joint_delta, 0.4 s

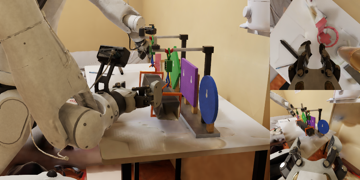R joints 19 -6 -77 -89 -43 -16 -77, 313 -346 215, 63 77 7, 77 -63 2, 100. L joints 18 -24 10 -74 -37 45 -2, 459 610 101, 38 52 -77, 74 -67 -9, 27. Camera 215 -1115 445, 10 95 -29, 99 -10 0

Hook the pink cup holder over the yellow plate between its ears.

L510476473539457508518499
